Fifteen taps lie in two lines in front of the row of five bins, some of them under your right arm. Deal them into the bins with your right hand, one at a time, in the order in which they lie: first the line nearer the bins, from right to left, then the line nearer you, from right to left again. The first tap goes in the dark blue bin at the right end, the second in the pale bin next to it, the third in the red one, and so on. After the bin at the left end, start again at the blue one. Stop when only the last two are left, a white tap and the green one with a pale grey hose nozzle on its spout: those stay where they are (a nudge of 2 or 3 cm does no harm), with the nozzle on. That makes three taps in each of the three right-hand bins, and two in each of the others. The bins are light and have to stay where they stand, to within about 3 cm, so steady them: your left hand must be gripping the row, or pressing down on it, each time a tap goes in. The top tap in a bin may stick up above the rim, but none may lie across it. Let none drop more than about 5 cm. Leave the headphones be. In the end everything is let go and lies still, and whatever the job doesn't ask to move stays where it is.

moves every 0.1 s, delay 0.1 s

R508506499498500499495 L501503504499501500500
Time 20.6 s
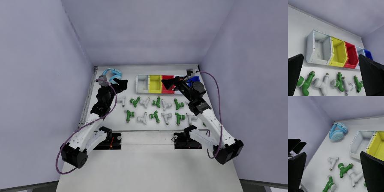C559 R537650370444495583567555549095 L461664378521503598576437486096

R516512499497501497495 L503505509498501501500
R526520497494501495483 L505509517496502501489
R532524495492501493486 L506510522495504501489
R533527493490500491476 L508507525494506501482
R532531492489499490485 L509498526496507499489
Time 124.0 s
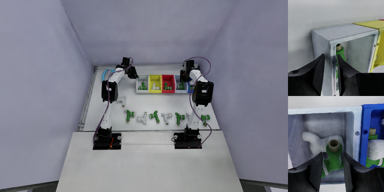C559 R593724424503586551600499494035 L486725437550574545584445498022

R480471487499496501500
R470472484500493501500
R460469485502489502500
R452471484503487502500
R451480481502485502505
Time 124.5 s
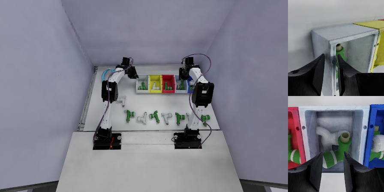C559 R586716422500585552600501499035 L486725437550574545584445498022

R452487479501484502505
R453491480502483502511
R454490483504481502508
R453488485505480502512
R453485488507479502508
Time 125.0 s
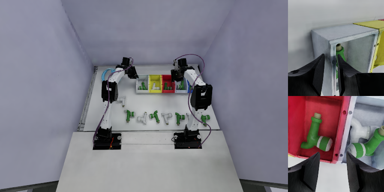C559 R568714415487585551598505517046 L486725437550574545584445498022

R452486488508478503510
R452488487508478503506
R452489487507477503500
R451489488508477503500
R451489488508476503500
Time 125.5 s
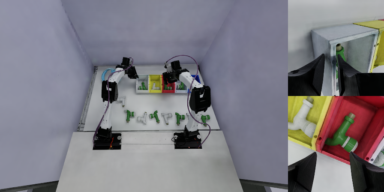C559 R551713410472582550591507540057 L486725437550574545584445498022

R451490486508476504500
R451490486508475504500
R451490486508475504500
R451490486508475504500
R450492486508475505500
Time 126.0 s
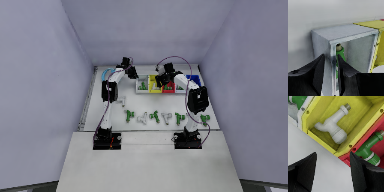C559 R533713405456578544577508563057 L486725437550574545584445498022

R450494485507474505500
R450497485507474504500
R450501485506475504500
R449504486506475504500
R448505487506475504500
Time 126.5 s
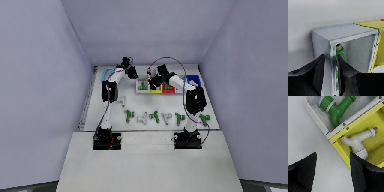C559 R516712399441573535557507582057 L486725437550574545584445498022

R448502489506475504500
R447498490507476505500
R446496490507476506500
R447497488507477505500
R447499488506477505500
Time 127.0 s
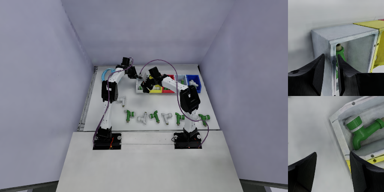C559 R499715394432570521534505594057 L486725437550574545584445498022

R448501487506478505500
R449502486505479505500
R450503484505480504500
R450503484505481504500
R450505484504482504500
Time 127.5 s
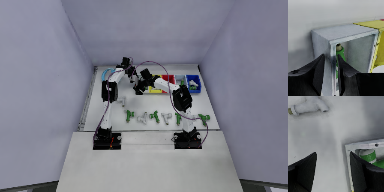C559 R482717390426566509513501599057 L486725437550574545584445498022

R454506483503483503500
R466506487502487502500
R473507487501490501500
R477506488500493501500
R477505489500494501500
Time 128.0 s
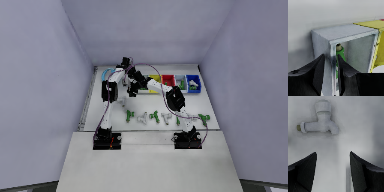C559 R468720386423564501499497600057 L486725437550574545584445498022

R478506489500495501500
R482505490499496500500
R485505493500497500500
R487505496
R489507496
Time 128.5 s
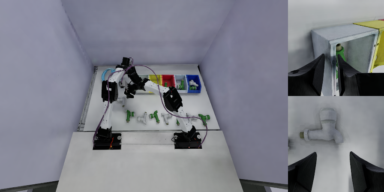C559 R462722384423564499495497600057 L486725437550574545584445498022

R489508496
R488509497
R488507497
R490505498
R491502499
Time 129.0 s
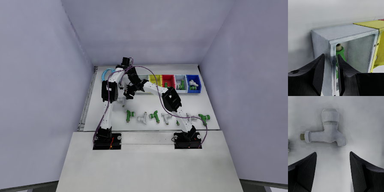C559 R461725383423564497494497600057 L486725437550574545584445498022

R493500500
R493501500
R494501500
R494501500
R494501500
R495500500
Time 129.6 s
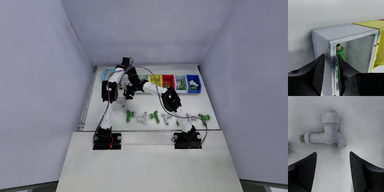C559 R460725383423564497494497600057 L486725437550574545584445498022

R497499500
R500499501
R501499502
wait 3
R492501500501500501500
R483504499503501502500
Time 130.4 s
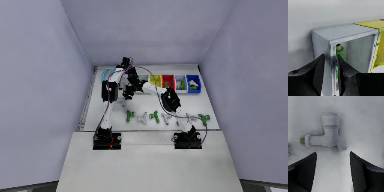C559 R459725382423564497494497600057 L486725437550574545584445497022

R474512498504501503500
R469521495504501503500
R475519495503500503500
R479519497502501501500
R483514500501501500500
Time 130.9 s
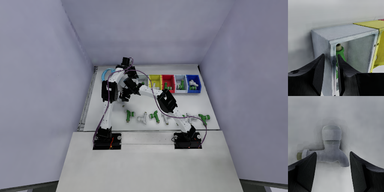C559 R450732381422562499494493600057 L486725437550574545584445497022

R483511501
R489509501
R491511497500500498500
R491509495
R490508496500500497500
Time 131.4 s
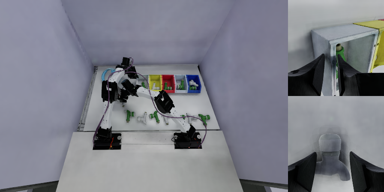C559 R445736382421562501495491600057 L486725437550574545584445497022

R493510494499500496500
R497510494498500496500
R499511494497500496500
R499511495497500497500
R497510496
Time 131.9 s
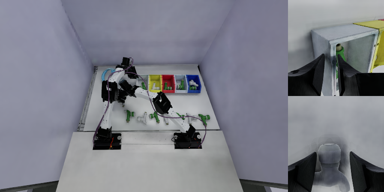C559 R441737382421562502495490599057 L486725437550574545584445497022

R497509495
R499508494498499497500
R501507493499499497500
R502505494
R503506494
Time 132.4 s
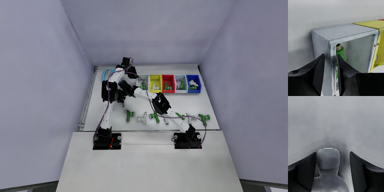C559 R439738382421562502495491599057 L486725437550574545584445497022

R504506495
R503505495
R503504496
R502504497
R502503498
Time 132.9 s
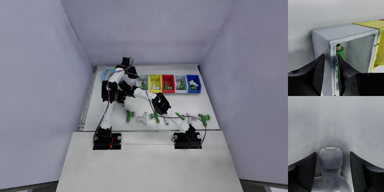C559 R440739381422563501494491599057 L486725437550574545584445497022

R502502499
R502502500
hold
hold
hold
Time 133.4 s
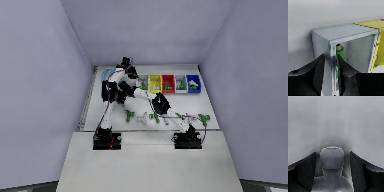C559 R440739381423564501494492600057 L486725437550574545584445497022

R501500500500500500460
R501500500500500500460
R501499501500500500464
R501499501500500500473
R501499501500500500473
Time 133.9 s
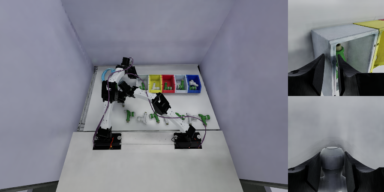C559 R440739380423563500494492600039 L486725437550574545584445497022

R501499501500500500473
R501492501500500503490
R501485501500500507490
R509478504500500509490
R515471507499500510490
R524465514499501508490
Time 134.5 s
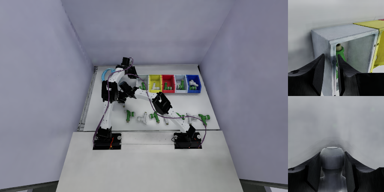C559 R442739379421562500494492599039 L486725437550574545584445497022

R529459521499502506490
R531454525500502502490
R531450523501501498490
R531448519501500499490
R531447517
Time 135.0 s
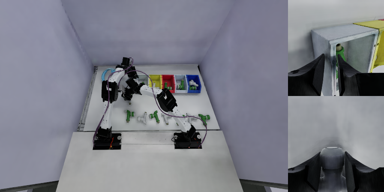C559 R457737386425566501499497600039 L486725437550574545584445497022

R532445518502500505490
R534447519502500506490
R536454518500501506490
R536460516499500506490
R536464514499500505490
